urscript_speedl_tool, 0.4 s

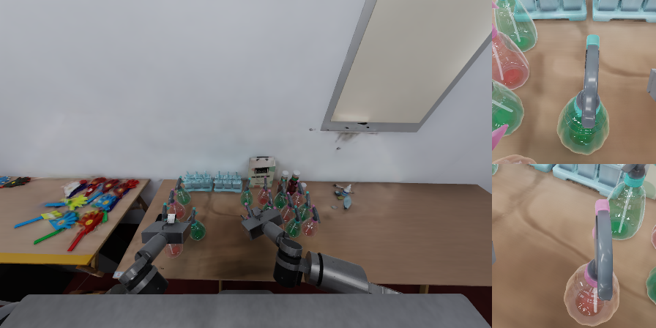R 22 644 390, -38 58 72, 89 0 46, 78. L -290 637 360, 1 57 82, 100 0 -1, 78. Base. Camera 895, 0 66 75, 100 0 0

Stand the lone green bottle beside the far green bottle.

speedl(in_tool([0.000, 0.000, 0.000, 0.00, 0.00, 0.00]), a=5) # right
rq_move(4) # right
speedl(in_tool([0.000, 0.000, 0.000, 0.00, 0.00, 0.00]), a=5) # left
rq_move(1) # left
set_base([0.048, -0.015, 0.004])
